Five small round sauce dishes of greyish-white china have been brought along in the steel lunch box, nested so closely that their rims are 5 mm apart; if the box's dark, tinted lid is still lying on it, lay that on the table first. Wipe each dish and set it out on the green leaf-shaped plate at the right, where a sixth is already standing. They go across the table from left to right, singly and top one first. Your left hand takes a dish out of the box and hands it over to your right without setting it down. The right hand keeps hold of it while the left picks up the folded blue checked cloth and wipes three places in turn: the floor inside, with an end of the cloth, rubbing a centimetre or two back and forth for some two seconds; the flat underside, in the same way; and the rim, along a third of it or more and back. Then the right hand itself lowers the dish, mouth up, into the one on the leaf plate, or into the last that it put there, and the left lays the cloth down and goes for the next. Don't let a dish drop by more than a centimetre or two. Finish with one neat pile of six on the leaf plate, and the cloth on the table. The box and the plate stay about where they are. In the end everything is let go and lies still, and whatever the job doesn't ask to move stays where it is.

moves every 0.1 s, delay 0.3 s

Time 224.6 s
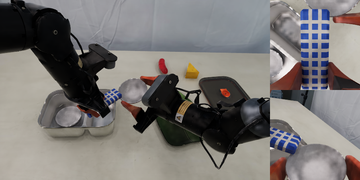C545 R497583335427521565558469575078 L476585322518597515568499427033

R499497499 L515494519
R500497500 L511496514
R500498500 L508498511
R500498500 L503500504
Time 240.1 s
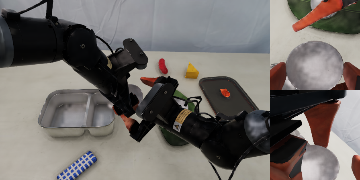C545 R496582329430521568558461572097 L495584329537588531544513411078

R497504501
R498502501
hold
hold
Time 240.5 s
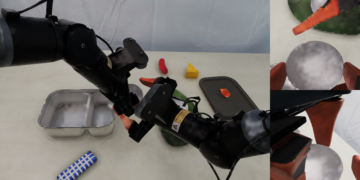C545 R495583329430522568557461572097 L495584329537588531544513411078

hold
hold
R500500500500500501483
R500500500500500501483
R500499500501500501491
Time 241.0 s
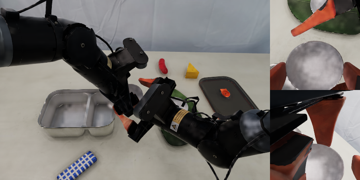C545 R495583330430522568557461572097 L495584329537588531544512411078

R500498500
R500498500
R501498500
R501498500500500501486
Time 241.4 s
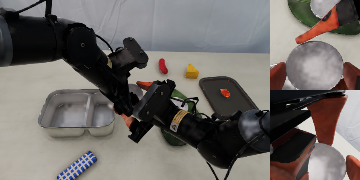C545 R495584330430522567557461572080 L495584329537588531544512411078

R501499500500500500486
R501499500500500500488
R501499500500500500489
R501499500500500500489
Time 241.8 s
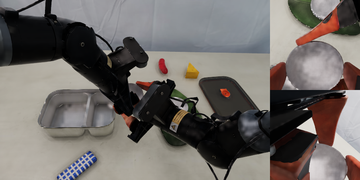C545 R495583330429522567557461572078 L495584329537587531544512411078

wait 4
L500501499500500500514
L500501499500500500510
L500501499500500500506
hold
hold
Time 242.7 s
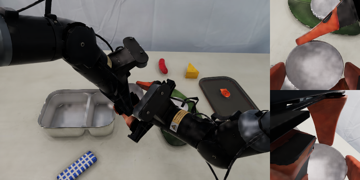C545 R495583330430522568557461572078 L495584329537587531544512411084

hold
L499501500
L499500500
L497496500
L495493500
L488489502
L482486505
L472489501498498501500
L466493495497497501500
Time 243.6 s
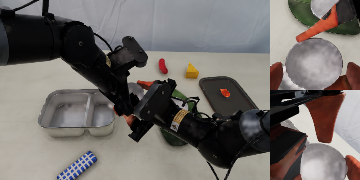C545 R495583330430522568557461572078 L495583329538587531544513411087

R499501500501500499490 L462506480494494503500
R499501500502499498490 L459517467492492504500
R500500501508497493490 L459528454489489505469
R500500502513496489490 L459534447488487506469
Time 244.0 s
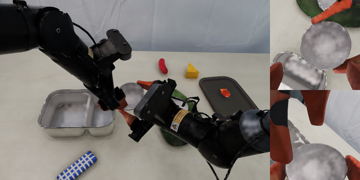C545 R495583330430522568557461572078 L485580329536588530546511412087

R500499504522493481490 L460536445489486506482
R501498506528491476490 L463535445489487506500
R501498508533489473490 L469534453491488505500
R500497509535488471490 L474532461493490504500
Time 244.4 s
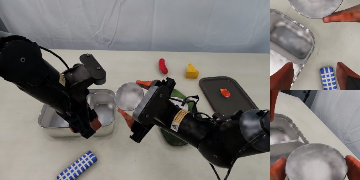C545 R495583330429522567551451570078 L472588313528593523556504417057

R499497509533489473490 L483528475496493503500
R498497508531490475490 L490523486499495502500
R499499507523493481490 L497514497
R499501506517495486490 L500507502
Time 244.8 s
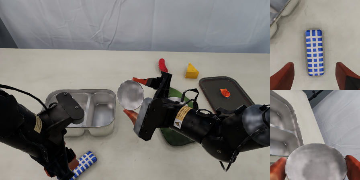C545 R496583331427521565523418552078 L460600296519597515566499425057

R500502505509497492490 L502503503
R500503505504499496490 L502501503
R500502505 L501501502
R500502505 L501501502
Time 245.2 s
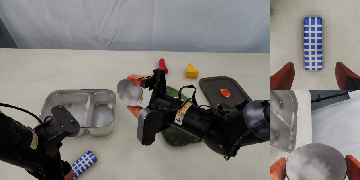C545 R496581332426520564501405531078 L458604293518597515568499427057

R500502505 L501501502
R500502505 L501501502
R500502503 L500501502
R500501502
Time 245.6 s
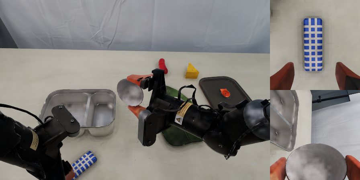C545 R496581332425520564499404528078 L459605293518597516568499427057

hold
hold
hold
hold
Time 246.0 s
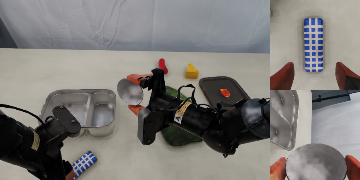C545 R496582333426520564498404528078 L459605294517597516568500427057

L500503501
L500508501
L500518501
L498526500499499500500
L498531499
L499532499
L499526499
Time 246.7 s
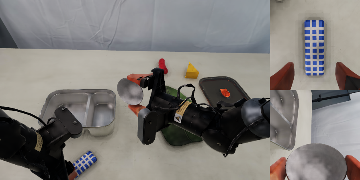C545 R496582333426520564498404528078 L459608294517597516568500427057

L499520499
L499511499
L499506498
L499502498500499499464
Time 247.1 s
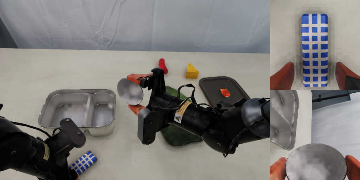C545 R496582333426520564498404528078 L459617294517597516568500427057

L498502497499499500464
L498502497499499500478
L498502497499499500488
L498501497499499500488
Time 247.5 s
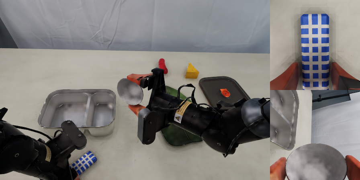C545 R496582333426520564498404528078 L459619295518597516568500427038

L498501497499499500488
L498501497
L498501497
L498501498
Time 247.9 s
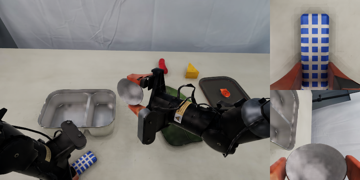C545 R496582333426520564498404528078 L459619295518597516569500427033

L498501498
L498492498
L498483498
L500466499
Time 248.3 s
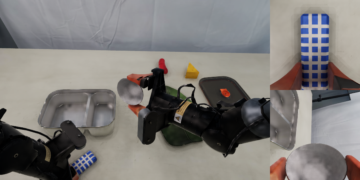C545 R496582333426520564498404528078 L459619295518597517569499428033

L502451504
L510438512
L514432515
L522431521502501500490
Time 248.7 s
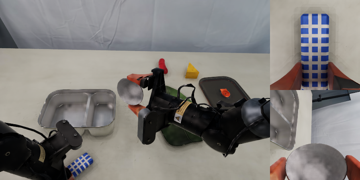C545 R496582333426520564498404528078 L458614292517598514569498428033

L527434525
L533445528
L535457530
L533474528
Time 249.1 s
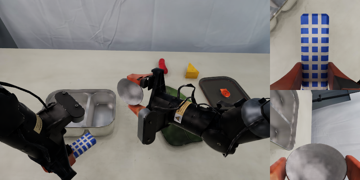C545 R496582333426520564498404528078 L463595297518597514569498428033

L531484526501501501490
L523491519
L516493514
L509493509
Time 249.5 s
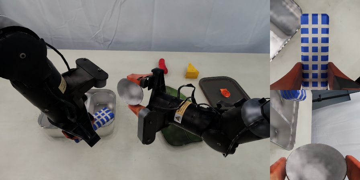C545 R496582333426520564498404528078 L473583305517598513569498427033

L506493507
L504493505
L504493505
L504493505503501500490
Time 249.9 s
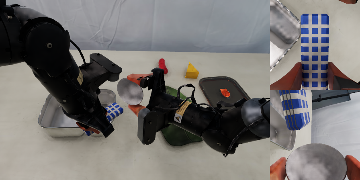C545 R496582333426520564498404528078 L477583308516598512569498427033

L504493505
L503494504
L502497503
L501499501
hold
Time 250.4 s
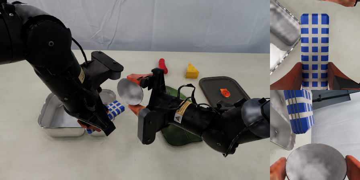C545 R496582333426520564498404528078 L478582309516598514568499427033

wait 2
L503501506
L507501511
L512503521
L516505528
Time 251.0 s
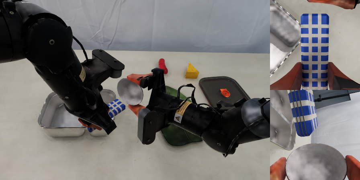C545 R496582333426520564498404528078 L478582310516598514568499427033

L516506528
L514505525499500501490
L508503518
L504502511
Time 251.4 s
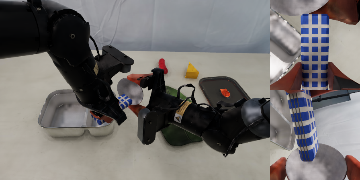C545 R496582333426520564498404528078 L483583316516598514568500427033

L500497506
L499493505
L499490506
L499488506
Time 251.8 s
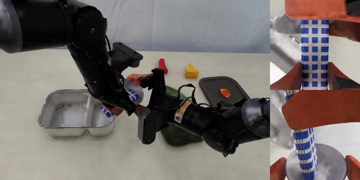C545 R496582334426520564498404529078 L486584321515598513568500427033

L499495504
L499502502
L499507501
L499510500
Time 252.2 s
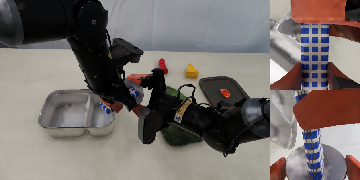C545 R496582334426520564498404529078 L486582322514598513568500427033

L500512499
L500512499
L500505501
L501497503
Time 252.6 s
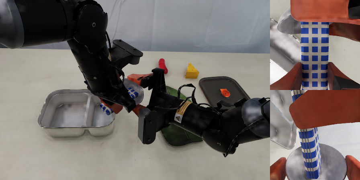C545 R496582334426520564498404529078 L486584321514598513568500427033

L501492504
L501489505
L501487506
L501486506
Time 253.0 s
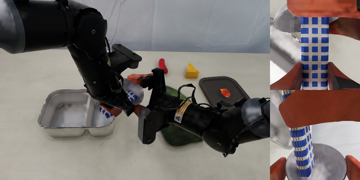C545 R496582334426520564498404529078 L486585321514598512568500427033

L500494504
L500502502
L500507501
L500510500
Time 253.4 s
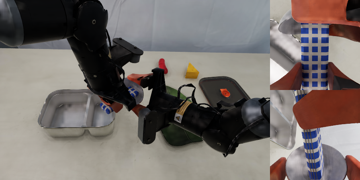C545 R496582334426520564498404528078 L486582322514598513568500427033

L500512500
L500512500
L501505501
L501497503
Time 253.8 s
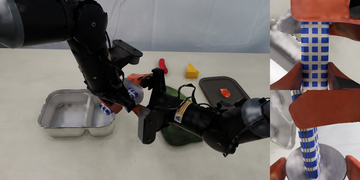C545 R496582334426520564498404528078 L486584321514598512568500427033

L502492504
L502489505
L501486506
L501486506
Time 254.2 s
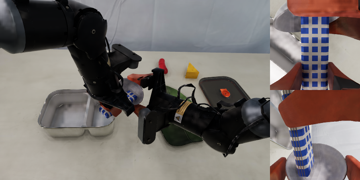C545 R496582334426520564498404528078 L486585321514598512568500427033

L501490505
L500494504
L500497504
L500498504
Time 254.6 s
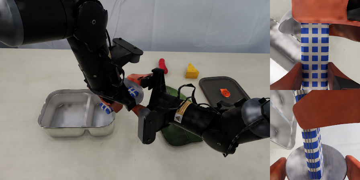C545 R496582334426520564498404528078 L486582322514598513568500427033

L500498504
L500498504
L500498503
L500499503
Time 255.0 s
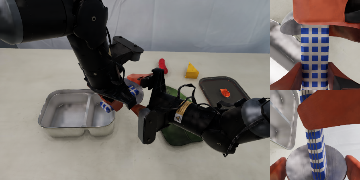C545 R496582334426520564498404528078 L486581322514598513568500427033

L501499503
L501499502
L500499502
L500499502
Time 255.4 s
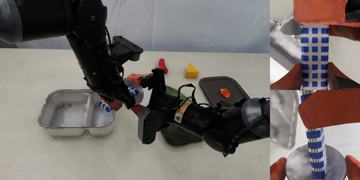C545 R496582334426520564498404528078 L486581322514598512567500426033

L501499502
L501499502
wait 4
L497501497501500499490
L494502494502500498490
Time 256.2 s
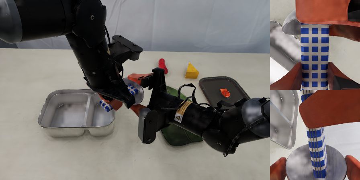C545 R496582334426520564499404528078 L486581322515598513568499426033

L485506486503500497490
L478510478503500497490
R500500500496501503490 L471514470502501498490
R500500500492502506490 L469515466501502497490
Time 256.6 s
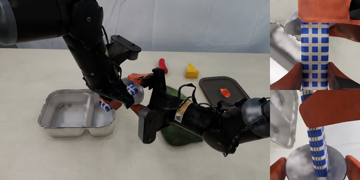C545 R496582334426520564499404528078 L485581323517597516568500427033

R500500500482504515490 L472514468501502497490
R501501501473506522490 L476513471501502498490
R501500501461509532490 L484510478
R501501501453511538490 L490508484
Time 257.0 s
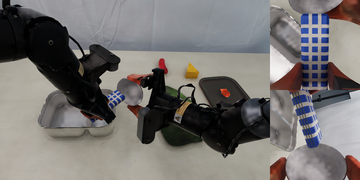C545 R495582333426520564503406534078 L477584316522595521569500428033

R501501501445513545490 L494506488498502501490
R501501501440514549490 L496506489497502501490
R502501501436515553490 L497506489497502502490
R502502501433515554490 L497506490497502502490
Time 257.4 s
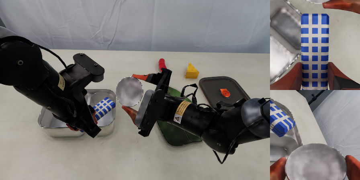C545 R495582333425520563537435566078 L472585312524594524569501428033

R502503501435515553490 L497506490497502502490
R502504501436515551490 L497505491497502502490
R502504501443513545490 L498503494497502501490
R502504501448512541490 L500502496
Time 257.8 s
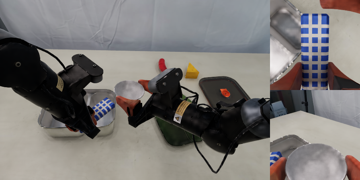C545 R495581333424519562565520573078 L472585312525594524569500428033

R503504502459510532490 L506500503
R503504502467509525490 L511499510
R503504502479506515490 L517498517
R503504502488504508490 L521498520
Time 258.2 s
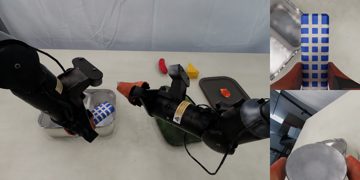C545 R494581333424518562545584531078 L472586310524594522568499427033

R503504502495503502490 L520498518
R503504502498502500490 L517498516
R503504502 L512499511
R504504502 L508500508
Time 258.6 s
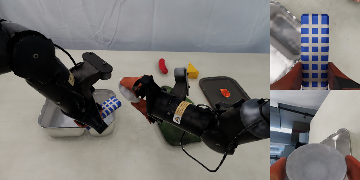C545 R494581333424518562529595508078 L477586315525595521567499426033

R503504502 L505501505
R503504501 L503500504
R502504500 L502500503
R502503500 L502500503
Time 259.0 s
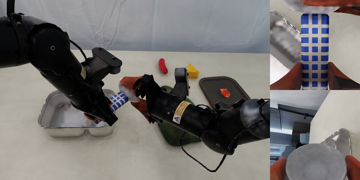C545 R495581333424518562528596507078 L480585318525595521568499426033

R502503500 L502500503
R501502500 L502500503
L502500503
L501499502
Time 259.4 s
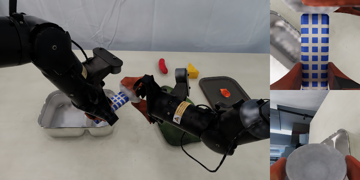C545 R495581333424518563529596506078 L480585318525595521568498426033

L501499502
L501499502
hold
L502503501
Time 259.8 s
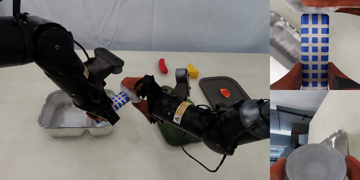C545 R495582333425519563529595506078 L481586318524595520568499427033

L503506501
L503509502
L504512502
R499498499 L502506501
R499498499 L500499500
R499498499 L499494500
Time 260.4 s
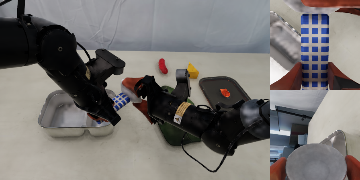C545 R496582333425519563529595505078 L481587318523595520568499427033

R499498499 L498491499
R499498500 L497487499
L496485499
L497491500
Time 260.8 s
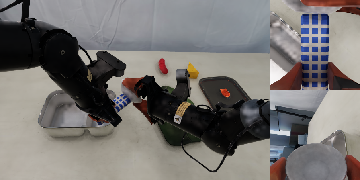C545 R496582333425519564529595505078 L481588318523595520568499427033

L500499501
L501504502
L502507502
L503510502
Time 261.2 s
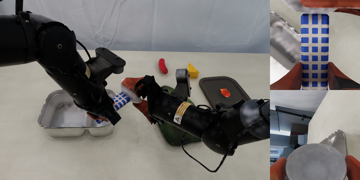C545 R496582333425519563529595506078 L481585318523595520568499427033

L503512503
L502506502
L500499501
L499494500
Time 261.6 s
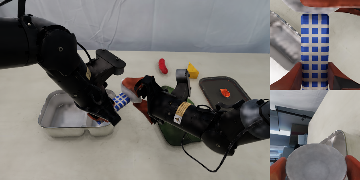C545 R496582333425519563529595506078 L481587318523595520568499427033

L497491500
L497487500
L496484500
L498491500
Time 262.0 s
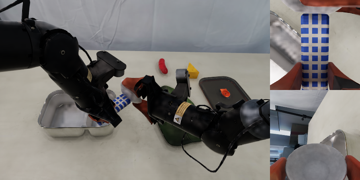C545 R496582333425519563529595505078 L481588318523595520568499427033

L500498501
L502503502
L502506503
L503509503
